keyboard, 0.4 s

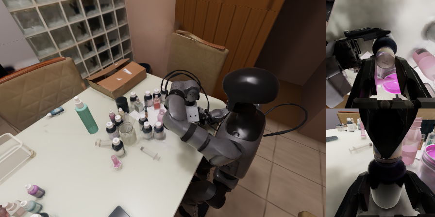R 107 606 471, -96 15 -25, -25 1 97, 48. L 111 552 472, 1 100 0, -100 1 -10, 26. Camera 654, 0 72 70, 100 0 0

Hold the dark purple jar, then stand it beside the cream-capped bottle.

R> x43 L> r1 z14
